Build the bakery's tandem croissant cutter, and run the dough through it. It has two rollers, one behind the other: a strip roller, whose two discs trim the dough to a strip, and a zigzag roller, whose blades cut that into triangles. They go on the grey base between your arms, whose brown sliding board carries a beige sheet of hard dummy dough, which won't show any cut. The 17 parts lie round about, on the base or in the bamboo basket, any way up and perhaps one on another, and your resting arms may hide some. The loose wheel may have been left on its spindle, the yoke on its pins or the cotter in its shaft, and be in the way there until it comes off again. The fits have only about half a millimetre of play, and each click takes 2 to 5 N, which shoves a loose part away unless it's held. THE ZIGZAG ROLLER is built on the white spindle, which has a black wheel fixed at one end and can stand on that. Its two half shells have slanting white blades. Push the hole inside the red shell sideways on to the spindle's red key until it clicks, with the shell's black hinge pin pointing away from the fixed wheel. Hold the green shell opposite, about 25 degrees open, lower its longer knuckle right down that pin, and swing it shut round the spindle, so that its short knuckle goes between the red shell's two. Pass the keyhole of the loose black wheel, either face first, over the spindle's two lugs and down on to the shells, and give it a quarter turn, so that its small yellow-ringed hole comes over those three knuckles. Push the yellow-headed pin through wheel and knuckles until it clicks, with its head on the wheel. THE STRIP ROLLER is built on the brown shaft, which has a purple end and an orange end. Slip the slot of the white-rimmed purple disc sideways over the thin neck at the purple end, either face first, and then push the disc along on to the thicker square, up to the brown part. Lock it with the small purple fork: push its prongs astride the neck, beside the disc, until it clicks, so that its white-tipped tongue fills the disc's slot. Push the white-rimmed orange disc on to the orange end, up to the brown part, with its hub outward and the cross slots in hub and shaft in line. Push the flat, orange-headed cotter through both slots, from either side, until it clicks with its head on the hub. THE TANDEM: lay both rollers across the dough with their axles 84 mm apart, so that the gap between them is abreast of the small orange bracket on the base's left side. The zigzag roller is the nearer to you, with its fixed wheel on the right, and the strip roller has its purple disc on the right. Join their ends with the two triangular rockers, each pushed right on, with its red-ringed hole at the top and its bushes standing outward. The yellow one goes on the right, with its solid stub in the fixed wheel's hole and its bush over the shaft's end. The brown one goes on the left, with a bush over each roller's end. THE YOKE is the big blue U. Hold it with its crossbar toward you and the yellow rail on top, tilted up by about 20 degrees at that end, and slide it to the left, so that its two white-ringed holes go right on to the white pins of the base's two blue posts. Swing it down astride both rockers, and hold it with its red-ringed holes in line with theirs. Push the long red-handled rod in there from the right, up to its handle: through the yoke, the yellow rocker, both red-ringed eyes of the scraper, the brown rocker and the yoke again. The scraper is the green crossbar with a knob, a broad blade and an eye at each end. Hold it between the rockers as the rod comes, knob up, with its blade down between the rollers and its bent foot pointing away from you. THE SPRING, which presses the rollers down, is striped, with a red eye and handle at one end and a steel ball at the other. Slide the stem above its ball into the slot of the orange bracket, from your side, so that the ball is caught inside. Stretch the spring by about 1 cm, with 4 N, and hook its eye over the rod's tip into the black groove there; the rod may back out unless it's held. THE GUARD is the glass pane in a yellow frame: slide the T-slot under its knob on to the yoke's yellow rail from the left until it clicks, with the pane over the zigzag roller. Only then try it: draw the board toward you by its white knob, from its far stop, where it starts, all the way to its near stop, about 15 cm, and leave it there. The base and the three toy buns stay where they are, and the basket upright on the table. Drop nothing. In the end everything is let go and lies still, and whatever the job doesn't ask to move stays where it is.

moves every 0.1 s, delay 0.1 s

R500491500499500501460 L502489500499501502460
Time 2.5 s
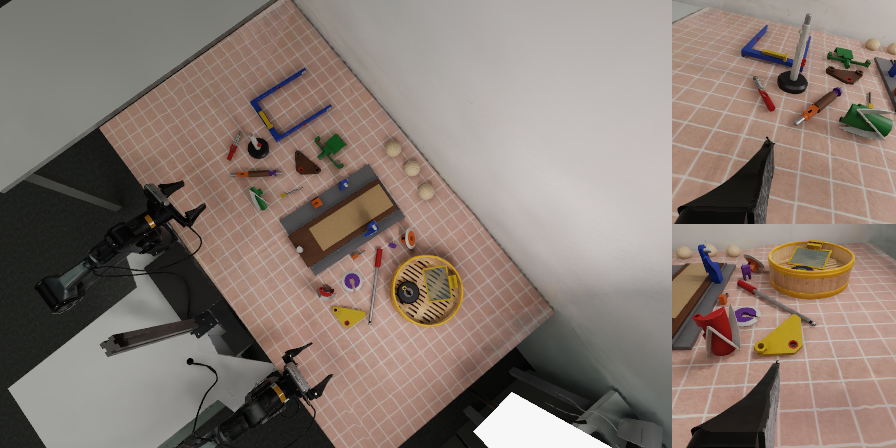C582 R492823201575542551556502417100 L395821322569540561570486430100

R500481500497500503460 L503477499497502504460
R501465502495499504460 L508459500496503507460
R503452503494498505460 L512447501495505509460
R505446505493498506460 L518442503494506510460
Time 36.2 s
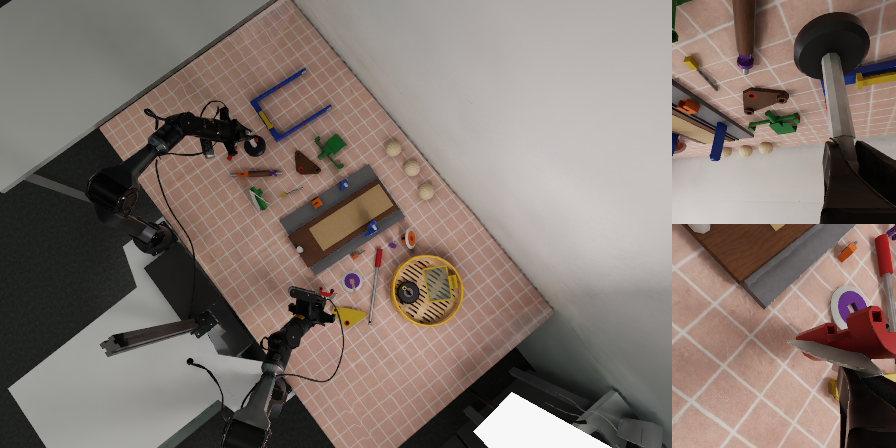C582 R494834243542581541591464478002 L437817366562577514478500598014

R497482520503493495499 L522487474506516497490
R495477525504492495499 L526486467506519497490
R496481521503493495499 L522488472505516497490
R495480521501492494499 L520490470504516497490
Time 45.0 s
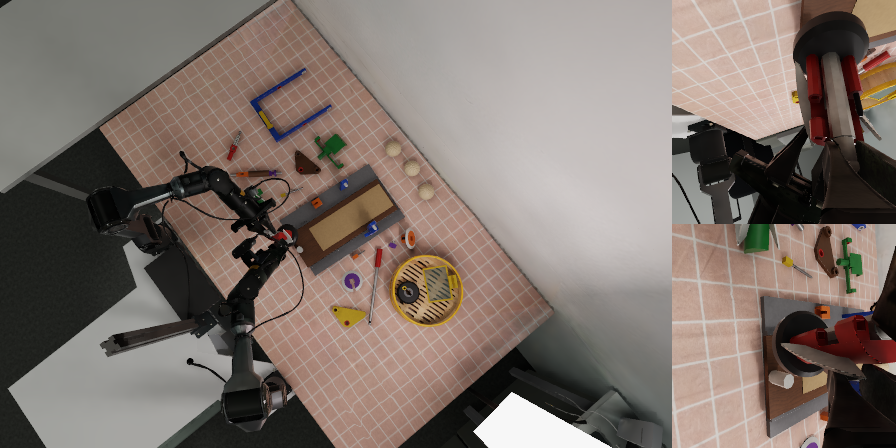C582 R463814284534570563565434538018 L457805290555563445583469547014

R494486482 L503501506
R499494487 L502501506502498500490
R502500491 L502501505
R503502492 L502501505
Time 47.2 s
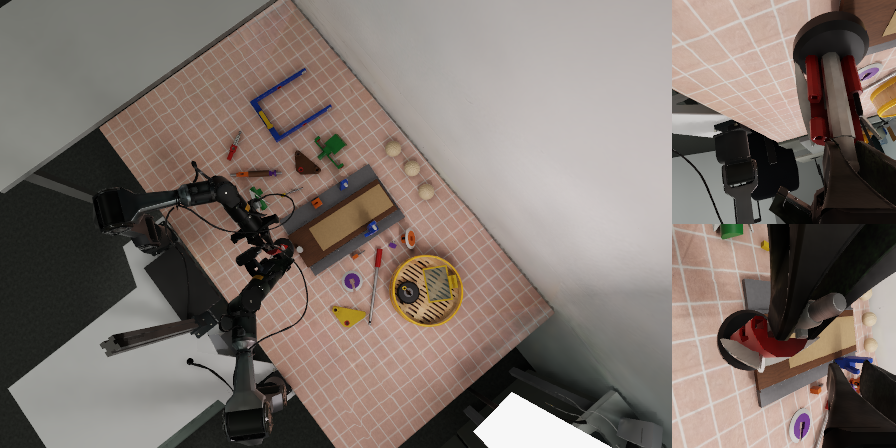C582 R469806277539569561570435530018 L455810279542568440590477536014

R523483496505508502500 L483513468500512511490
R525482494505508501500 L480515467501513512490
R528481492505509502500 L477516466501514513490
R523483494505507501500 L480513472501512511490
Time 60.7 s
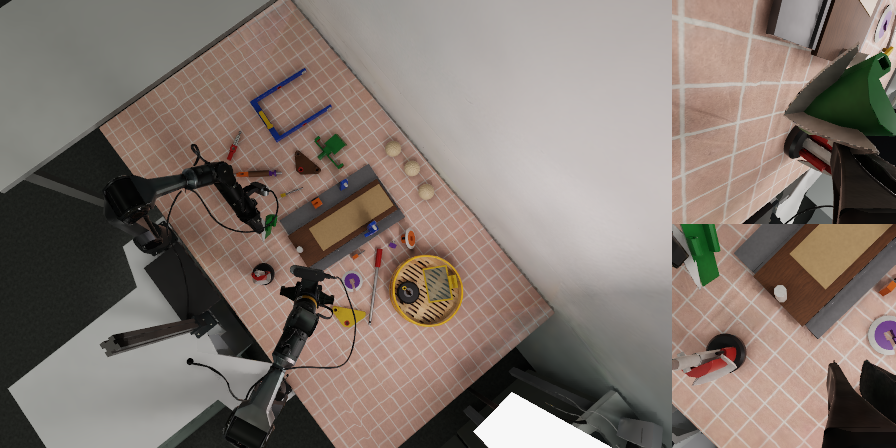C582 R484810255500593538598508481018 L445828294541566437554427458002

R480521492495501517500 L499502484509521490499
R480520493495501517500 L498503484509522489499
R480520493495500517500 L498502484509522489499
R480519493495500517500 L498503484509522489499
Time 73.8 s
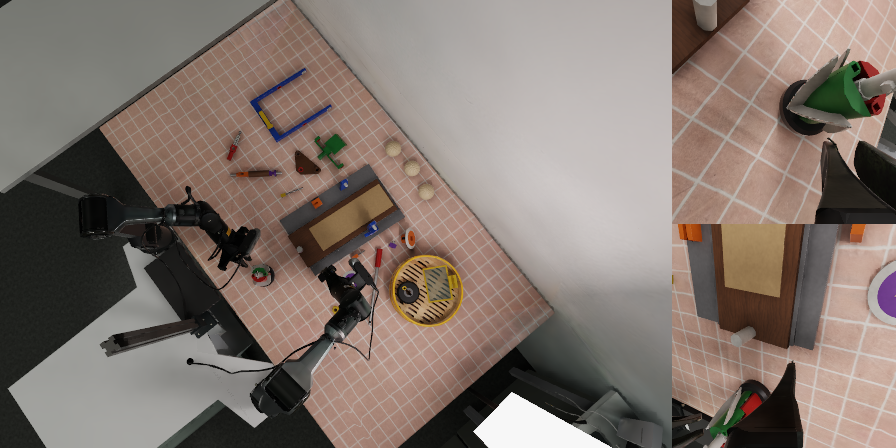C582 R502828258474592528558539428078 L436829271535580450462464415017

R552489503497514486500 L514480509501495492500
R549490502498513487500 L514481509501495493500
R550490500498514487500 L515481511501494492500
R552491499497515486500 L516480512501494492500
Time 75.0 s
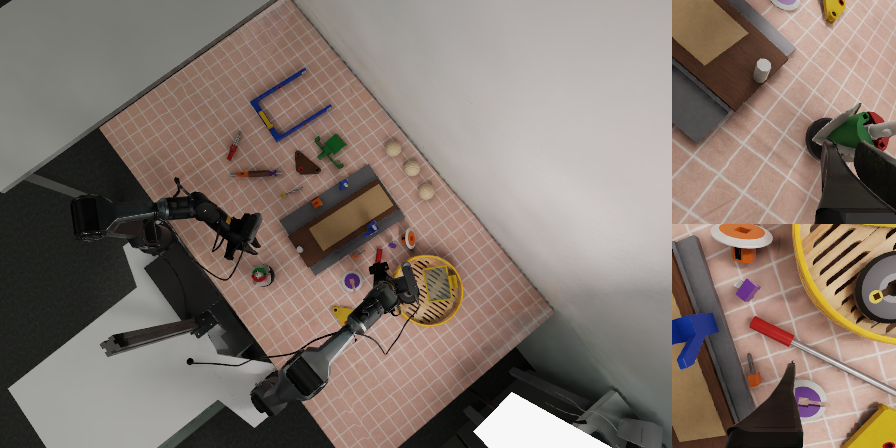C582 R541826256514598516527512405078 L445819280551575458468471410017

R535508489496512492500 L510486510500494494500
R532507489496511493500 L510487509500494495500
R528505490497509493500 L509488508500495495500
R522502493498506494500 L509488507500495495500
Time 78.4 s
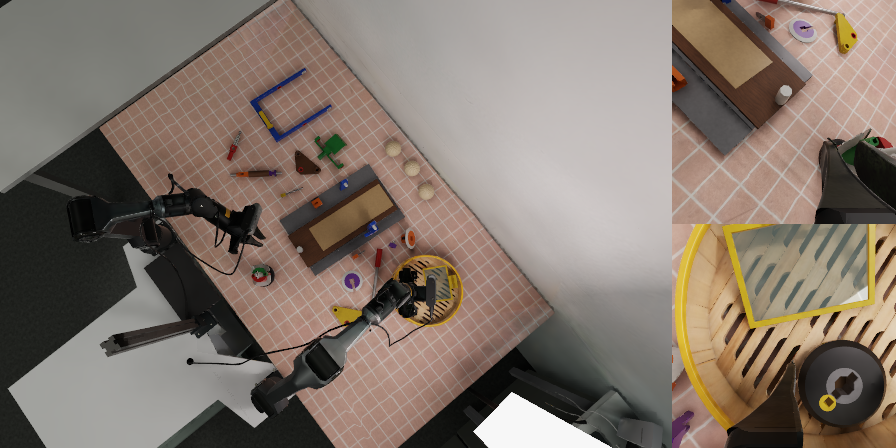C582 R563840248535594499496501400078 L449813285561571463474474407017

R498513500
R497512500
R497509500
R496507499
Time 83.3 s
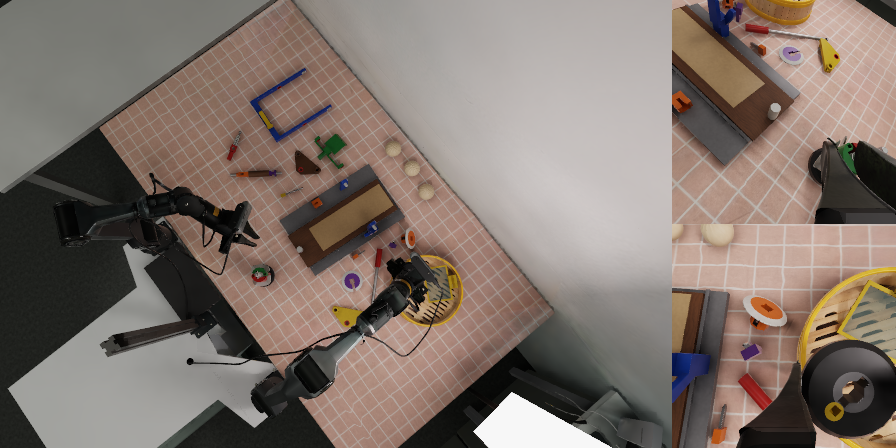C582 R558820265536587534564503423070 L447802284567564462470477407017

R472485527503484497490 L489493492499504499500
R469485528503484497490 L488495492499504500500
R479491519502489498490 L491498493499504501500
R476493517501489498490 L490500493499504501500
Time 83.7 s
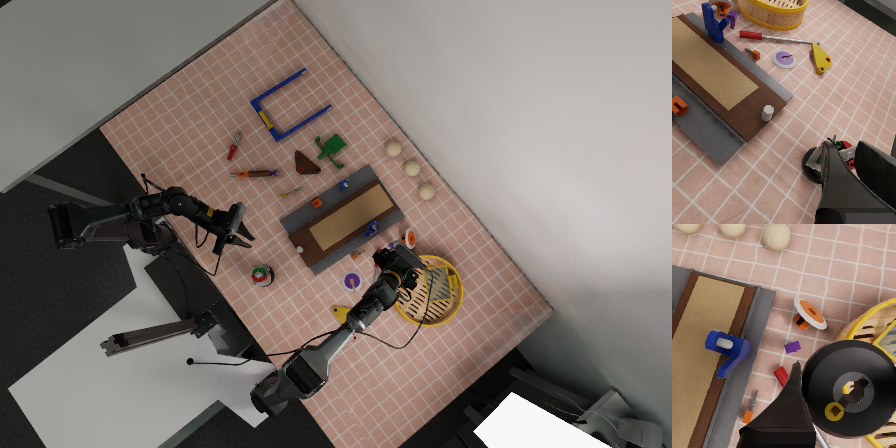C582 R549814274532584543577503436070 L444799283568562460468477408017

R470494516501488499490 L488501493498504501500
R465493518500486499490 L486502492498504502500
R473495515500489499490 L490501493499504501500
R471496514500489500490 L490502493499504501500
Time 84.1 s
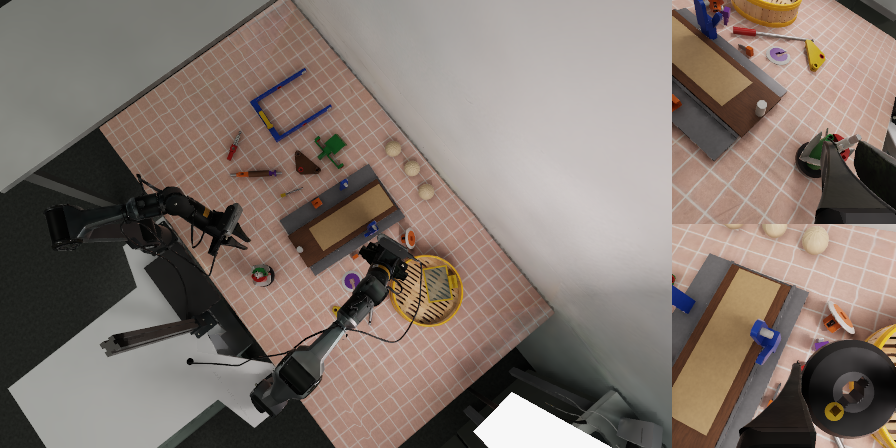C582 R539811279527584548585502448070 L441799281567562458466475409017

R466497513499488500490 L488503493498503502500
R461496513499486500490 L487504492498504502500
R471498510499489500490 L490503493498504502500
R469499509499488500490 L490503493498504502500
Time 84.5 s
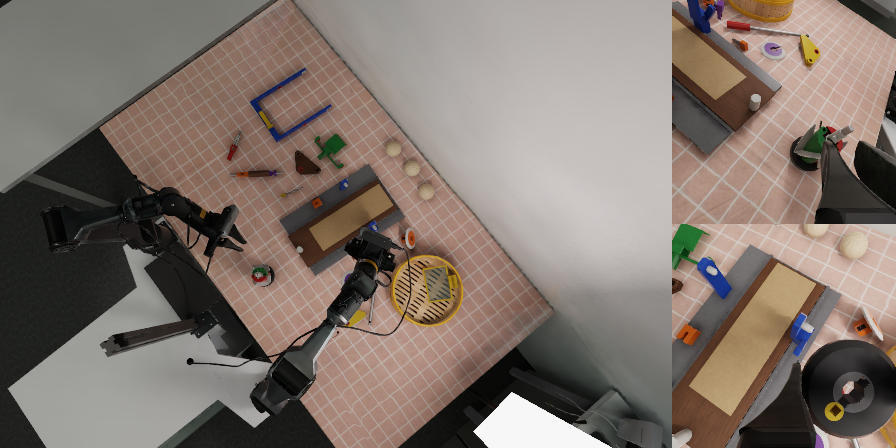C582 R529808284521584550592501460070 L438800280566562457465473410017

R465499508499487500490 L488504492498504502500
R460499508498485500490 L487504491498504502500
R456499507498484500490 L486505491498504502500
R454500506497484500490 L486505491498504503500
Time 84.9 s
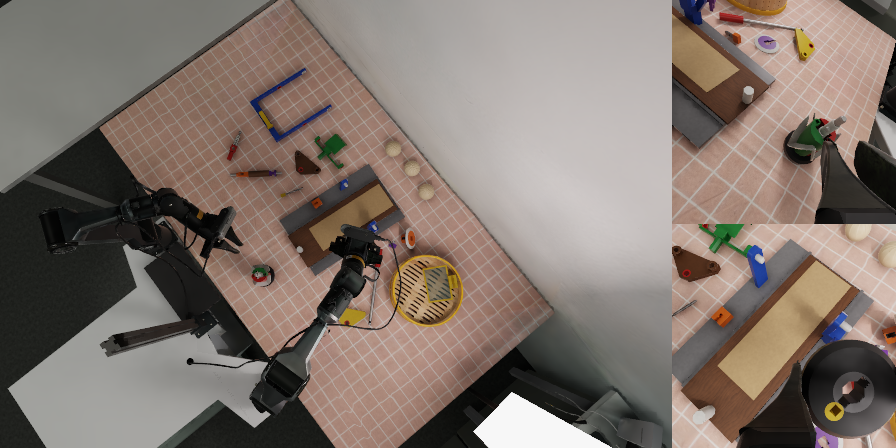C582 R517807286514584552597499475070 L435801279564562455465471411017

R456501504497484500490 L487506491498504503500
R456501502497484500490 L486506491497504503500
R456502499497483499490 L486506491497504503500
R459503498497484499490 L486506491497504503500
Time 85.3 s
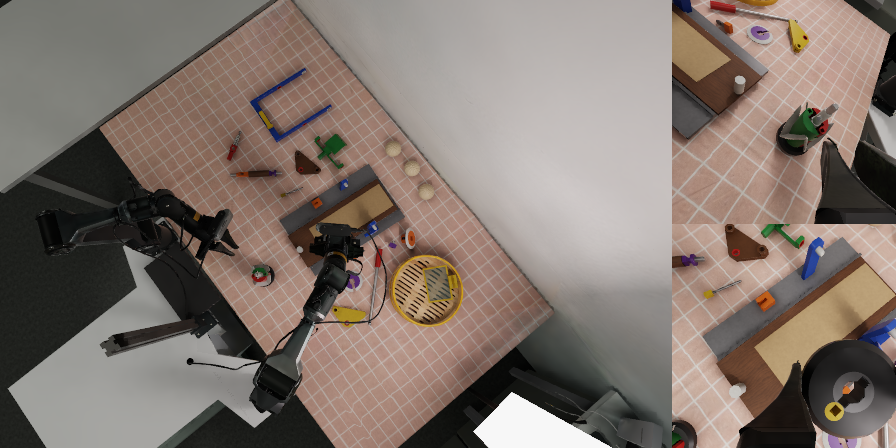C582 R502806288505586551600498494070 L432803277562563452464469412017

R458504496497484500490 L486505490497504502500
R457505495496483500490 L486506490497504502500
R460505494496485500490 L487505491498504502500
R460505492496484500490 L487505491498504503500
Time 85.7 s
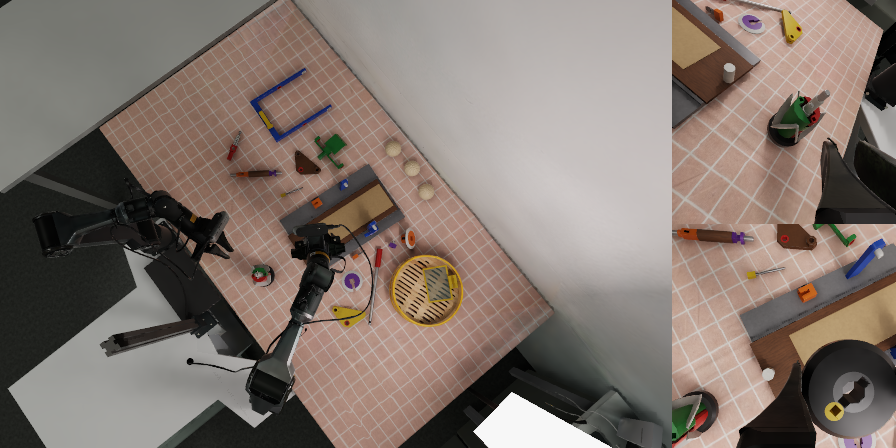C582 R489805287497587548599497513070 L428805275560563450463465414017

R459506489496483500490 L487505491497504503500
R463506489496484500490 L487505492497504503500
R462507487496484500490 L487505491497504503500
R461507485496483499490 L487504491498504502500
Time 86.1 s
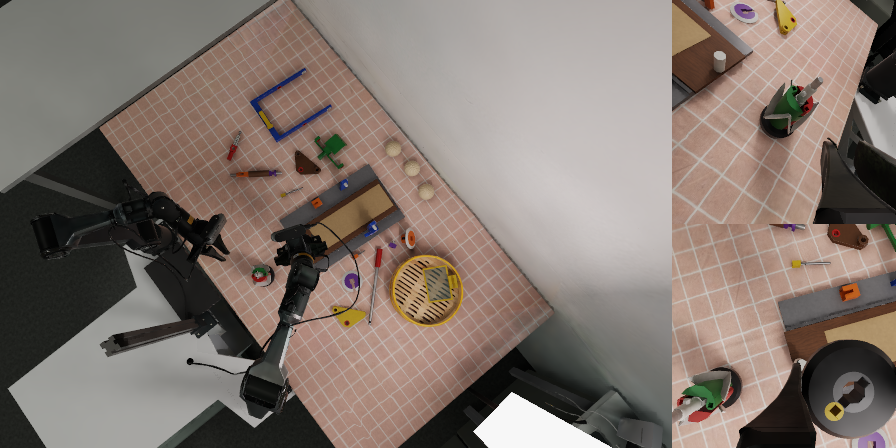C582 R476806284489589544595496532070 L425806274557563447463463415017

R466507486496485499490 L489503491498504501500
R466507484496484499490 L489503492498504501500
R464508481495483500490 L488502492497504502500
R470508483496485500490 L489502492497504502500
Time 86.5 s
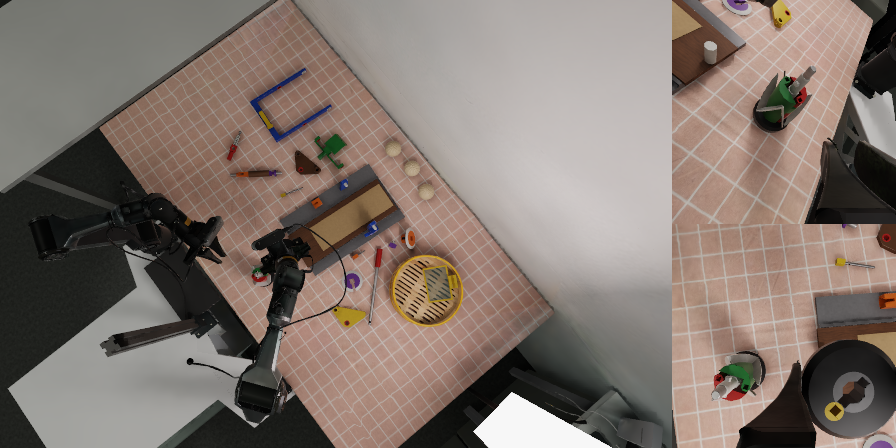C582 R464807279483591538587496549070 L422807272556563446462461416017

R468508480496484500490 L490501492498504501500
R468508478495483499490 L490501492498504501500
R472508480495485500490 L491501493498504501500
R475508480496486500490 L492501493498504501500
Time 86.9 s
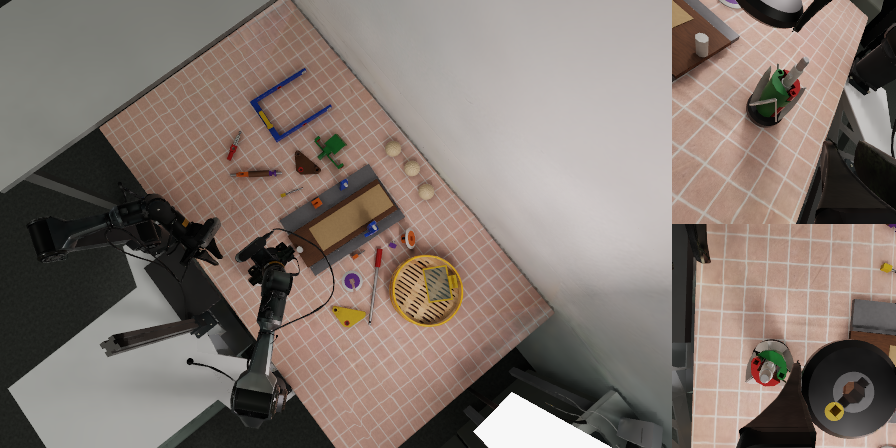C582 R454808273478593530576497565070 L419808271554562444461459417017

R479508481496488500490 L493501493498504500500
R482508483496489500490 L493500494498503500500
R484507485497490500490 L494500494499503500500
R487507488497492500490 L494500495499503501500
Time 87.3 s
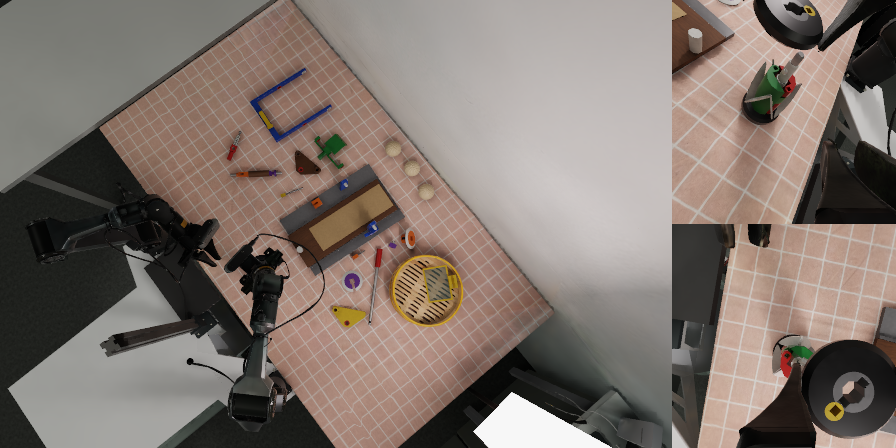C582 R447809267475594524566498575070 L418808270554562443461458418017

R490508490497495500490 L495500495499503501500
R493510492497497501490 L495500495499503501500
R494511493498497501490 L494500495499503501500
R494511493498497500490 L494500495498503501500
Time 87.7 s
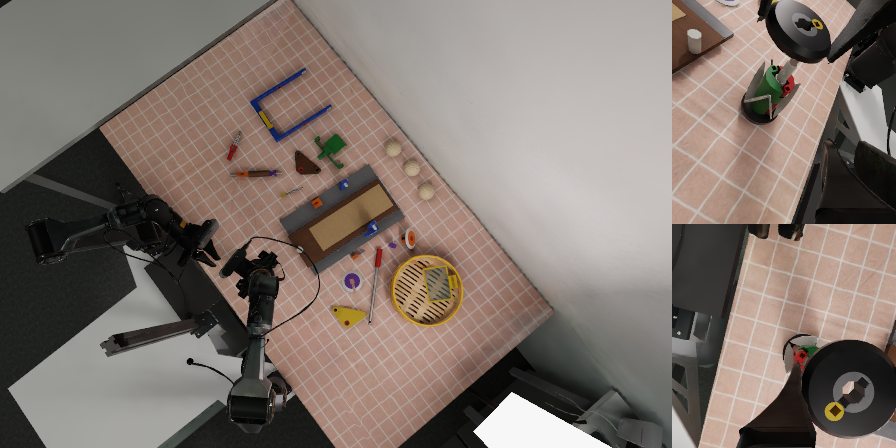C582 R444810265474594521561499579070 L418808270554561443460458418017

R494511494498497500490 L494501495498503501500
R495509496 L494501495499503501500
R497507498 L495500496499503501500
R498505500 L496499496
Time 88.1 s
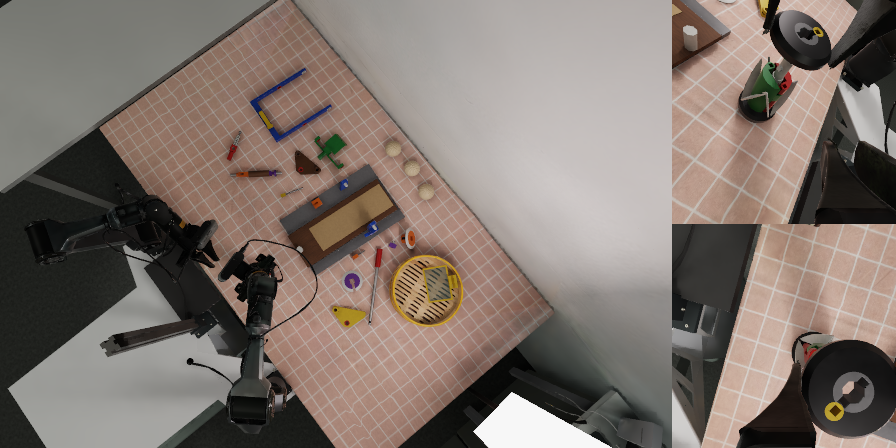C582 R443812262473595518558501581070 L417808269553561442460458419017

R499504502 L496500496
R500504502 L497500496
R500504502 L497500497
R500504501 L498500498
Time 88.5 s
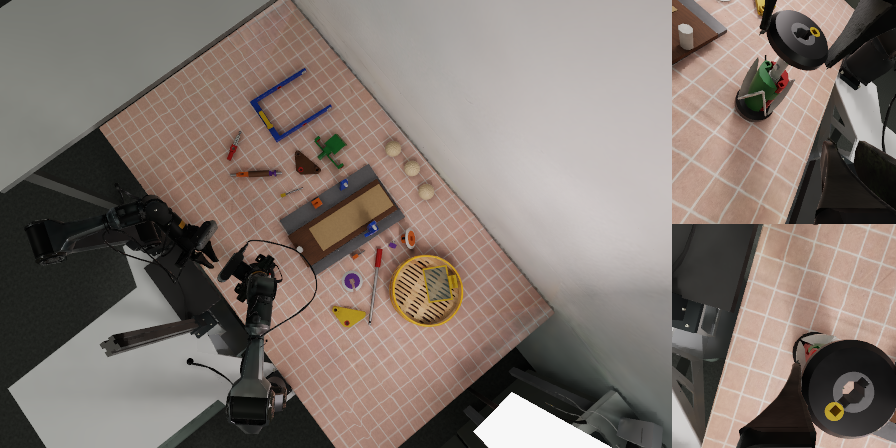C582 R443813262473595518558501581070 L416808269552561441459457420017

R500503501
hold
hold
hold
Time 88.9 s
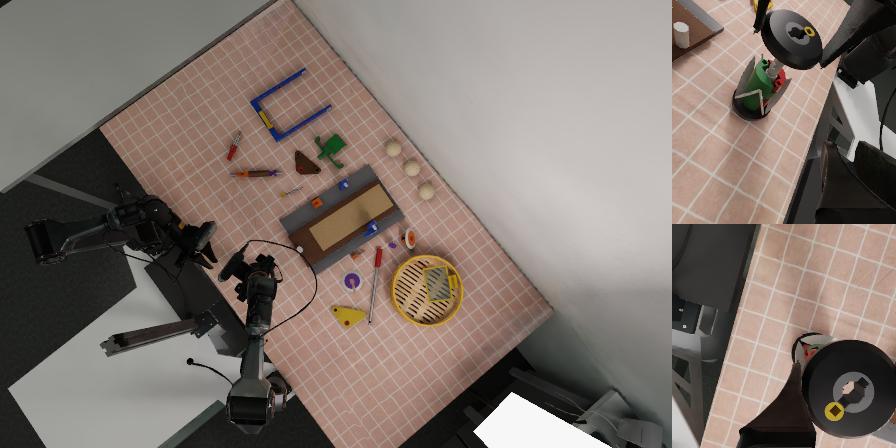C582 R443813262473595519559500581070 L416808268552561440458457420017

R499504500
R499507501500500501490
R499509501
R499508501
R500505501
R500502501
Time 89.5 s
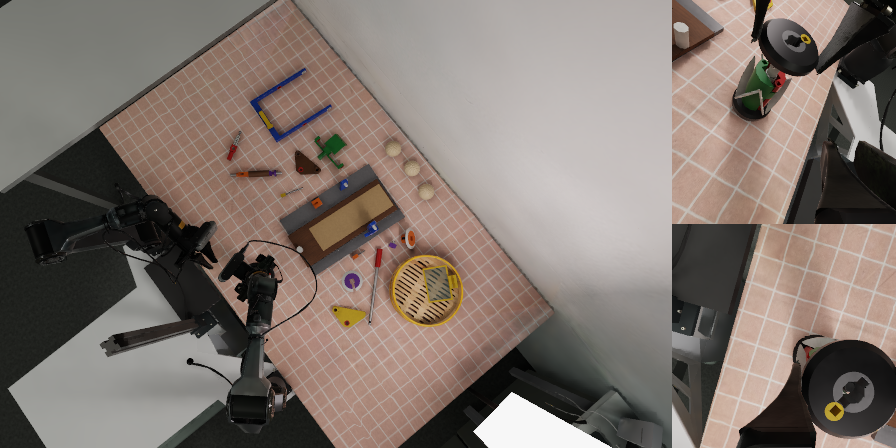C582 R442815262472594519558501581070 L416808268552561440458457420017

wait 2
R500502500
R501502501
R501502501
R500502500
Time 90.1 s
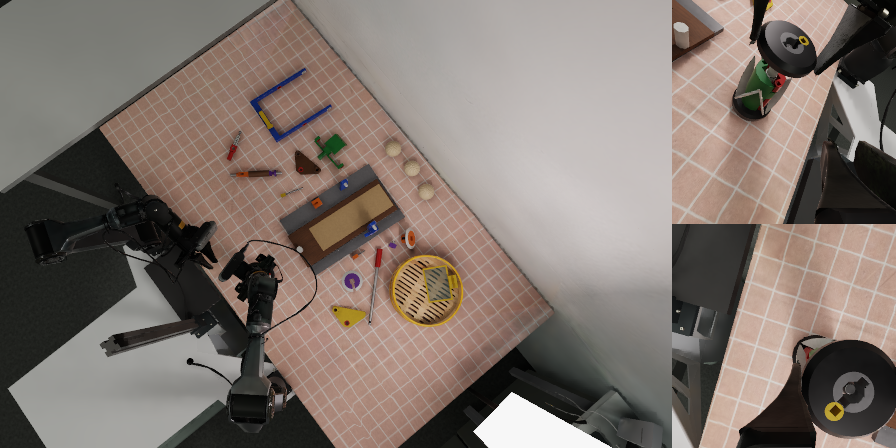C582 R442816263472594519558501581070 L416808268552561440458457420017

R500502500
R500503500
R500505500
R500506500
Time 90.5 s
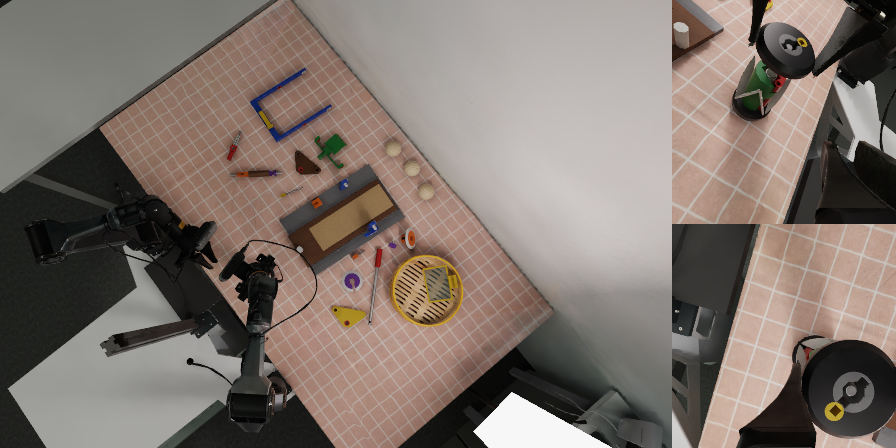C582 R442817263472594519558501581070 L416808268552561440458457420017

R500508500
R500509500
R500509500
R500507500
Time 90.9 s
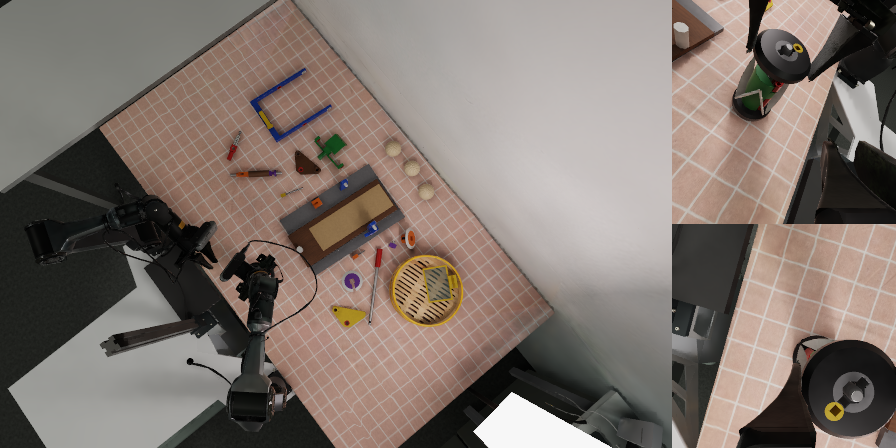C582 R442819263472594519558501581070 L416808268552561440458457420017

R500507500
R500508500
R500507500
R500506499
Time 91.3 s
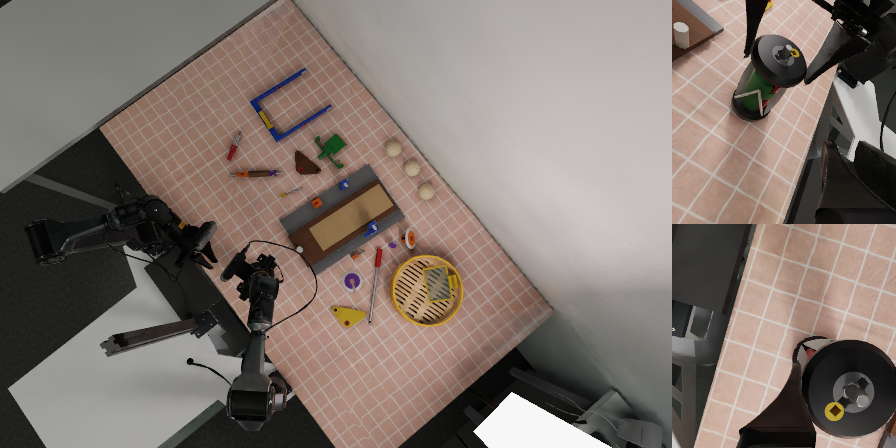C582 R442821263472594519558501581070 L416808268552561440458457420017

R500502499
hold
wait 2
R500501500501502500490
R500501501501504500490
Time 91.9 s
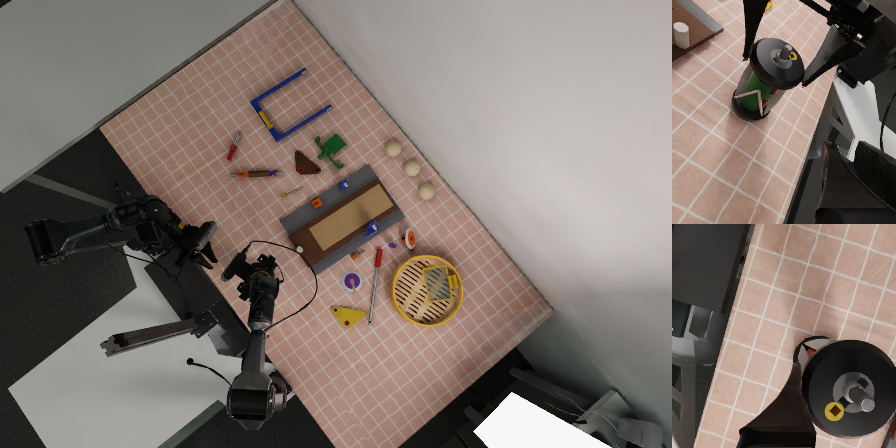C582 R442822263472594519558501581070 L416808268552561440458457420017

R500501501501505500490
R500500501500505500490
R500502501501503500490
R500504501
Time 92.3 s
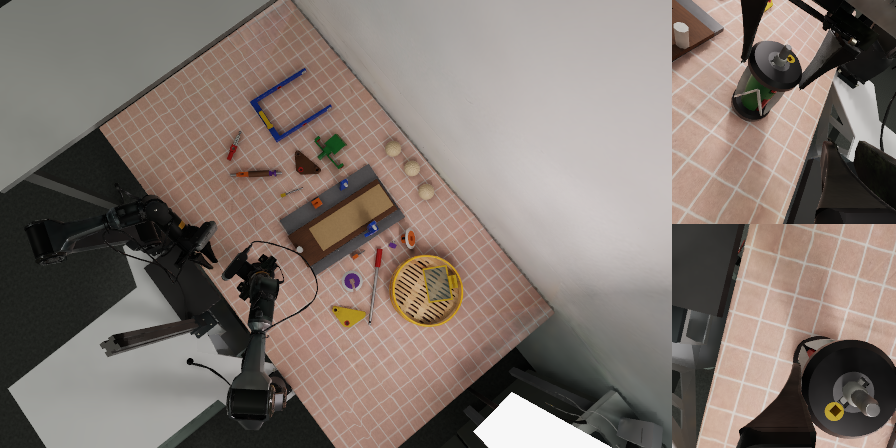C582 R442824263473594520562501579070 L416808268552561440458457420017

R500503500
R500504501
R500505501
R500504501
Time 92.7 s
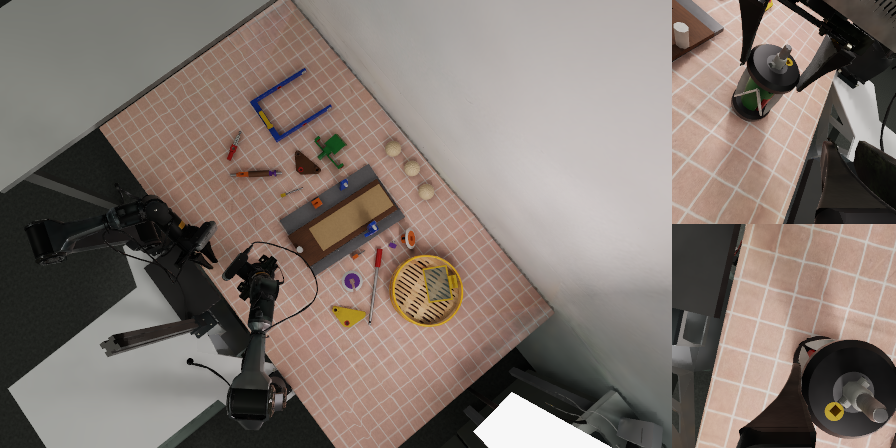C582 R442825263473594521562500578070 L416808268552561440458457420017

R500503500
hold
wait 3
R501502501499505499490
R501503501499510499490
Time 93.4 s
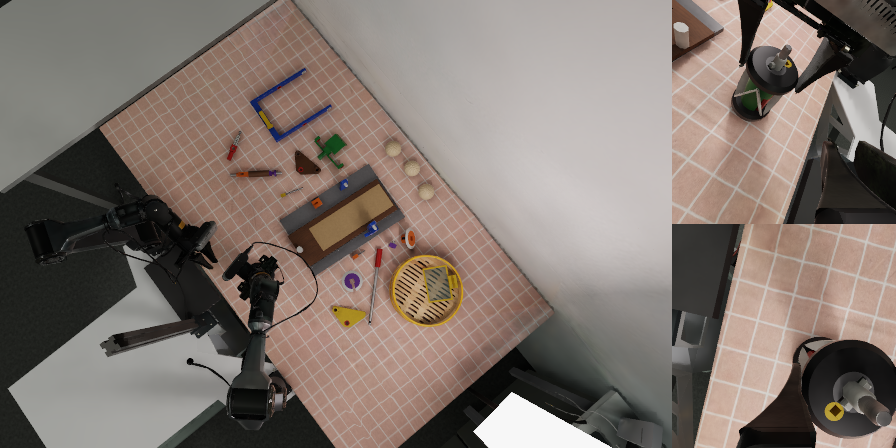C582 R442826263473594522563500578070 L416808268552561440458457420017

R502503501499517499490
R502503501499520499490
R503503500499521499490
R503503500499521499490
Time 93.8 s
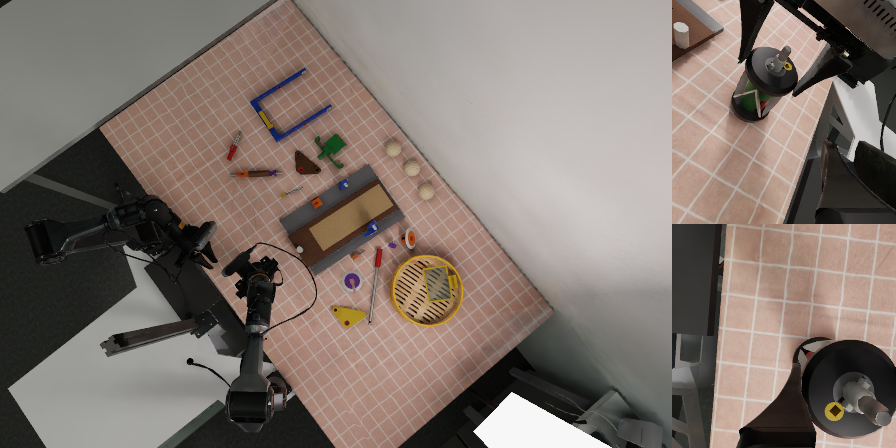C582 R442826264477594526575500566070 L416808268552561440458457420017

R504503500499522499490
R504503500499522499490
R504503500499522499490
R504503500499521499490
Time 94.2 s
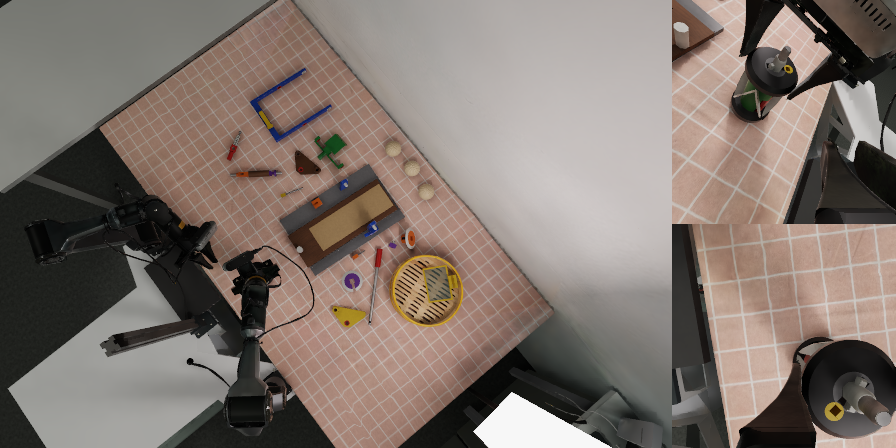C582 R443826265484594531589500546070 L416808268552561440458457420017

R504503500499521499490
R504503500500522499490
R505503499500522499490
R505503499499522499490
